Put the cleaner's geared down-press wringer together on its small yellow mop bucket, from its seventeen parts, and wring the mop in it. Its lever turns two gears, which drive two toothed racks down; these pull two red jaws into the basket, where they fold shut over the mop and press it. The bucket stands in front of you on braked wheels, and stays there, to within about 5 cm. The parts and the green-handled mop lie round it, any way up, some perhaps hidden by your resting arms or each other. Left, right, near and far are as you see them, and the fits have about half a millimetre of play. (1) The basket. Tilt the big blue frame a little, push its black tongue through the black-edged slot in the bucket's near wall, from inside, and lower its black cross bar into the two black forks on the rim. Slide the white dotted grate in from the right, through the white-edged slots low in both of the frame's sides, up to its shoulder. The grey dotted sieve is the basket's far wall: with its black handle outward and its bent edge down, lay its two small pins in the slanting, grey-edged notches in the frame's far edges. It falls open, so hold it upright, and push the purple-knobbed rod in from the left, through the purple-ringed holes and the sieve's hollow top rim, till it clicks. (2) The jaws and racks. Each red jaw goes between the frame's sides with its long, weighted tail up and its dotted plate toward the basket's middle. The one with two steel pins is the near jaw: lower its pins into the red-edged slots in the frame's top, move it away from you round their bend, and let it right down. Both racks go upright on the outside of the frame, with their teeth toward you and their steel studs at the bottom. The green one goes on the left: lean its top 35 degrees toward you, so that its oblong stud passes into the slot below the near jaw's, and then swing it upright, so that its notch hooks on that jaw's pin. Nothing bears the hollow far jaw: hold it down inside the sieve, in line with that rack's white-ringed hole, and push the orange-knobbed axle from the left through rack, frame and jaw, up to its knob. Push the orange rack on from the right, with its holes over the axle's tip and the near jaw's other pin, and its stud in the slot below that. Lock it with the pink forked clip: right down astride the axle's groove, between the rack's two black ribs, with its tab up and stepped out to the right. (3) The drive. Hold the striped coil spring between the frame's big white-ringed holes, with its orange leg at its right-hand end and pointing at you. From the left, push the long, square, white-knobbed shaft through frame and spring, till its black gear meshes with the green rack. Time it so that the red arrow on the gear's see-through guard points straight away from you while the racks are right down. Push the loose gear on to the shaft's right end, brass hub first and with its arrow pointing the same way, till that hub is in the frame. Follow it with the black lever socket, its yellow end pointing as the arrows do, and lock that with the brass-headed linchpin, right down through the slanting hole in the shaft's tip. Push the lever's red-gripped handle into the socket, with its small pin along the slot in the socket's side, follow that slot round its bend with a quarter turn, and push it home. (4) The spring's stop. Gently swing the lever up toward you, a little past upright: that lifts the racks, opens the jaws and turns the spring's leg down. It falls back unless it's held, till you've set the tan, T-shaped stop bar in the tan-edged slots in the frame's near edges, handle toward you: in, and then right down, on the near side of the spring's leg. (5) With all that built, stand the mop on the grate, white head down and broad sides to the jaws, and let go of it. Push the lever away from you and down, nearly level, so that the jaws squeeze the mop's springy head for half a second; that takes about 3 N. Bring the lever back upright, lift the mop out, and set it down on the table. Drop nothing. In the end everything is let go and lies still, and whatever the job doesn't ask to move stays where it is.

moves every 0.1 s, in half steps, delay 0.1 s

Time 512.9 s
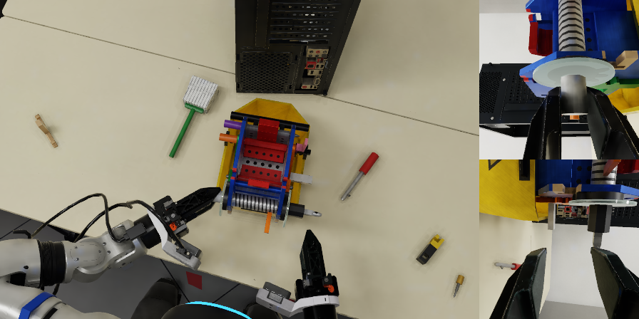C570 R527699291491514599496401513036e553690207 L492691307586499551501600500018e415668271

R528558517473504487500
R531558514470504483500
R537560514465502479500
R547554512463502473500
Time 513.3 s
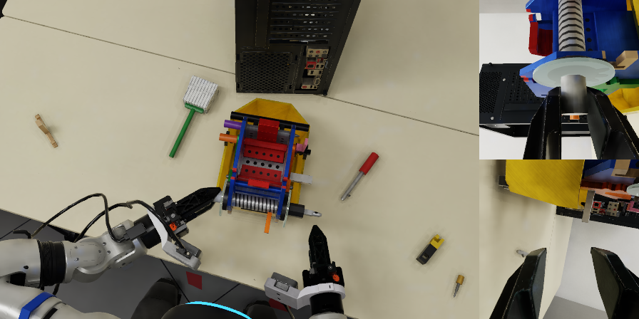C570 R532709294494530595487405529036e555690211 L492691307586499551501600500018e415668271

R550546507463500471500
R552528502467498470500
R554514499468498469500e521464515
R557506496470498467500e520458511
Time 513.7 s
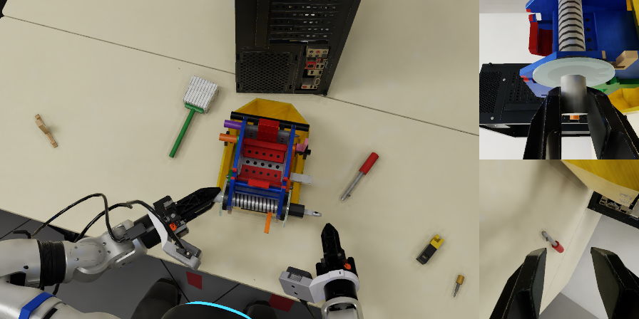C570 R540716295500550586469418548036e560685215 L492691307586499551501600500018e415668271

R561500495472496466500
R569500493472494466500
R573502492470496469500
R574500491470496469500
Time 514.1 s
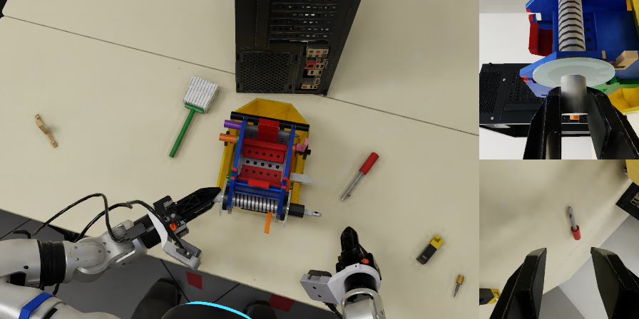C570 R550717293509564576451437560036e563676217 L492691307586499551501600500018e415668271

R576498491472496468500
R580500488472496468500
R584500489472496468500
R586500488470496467500
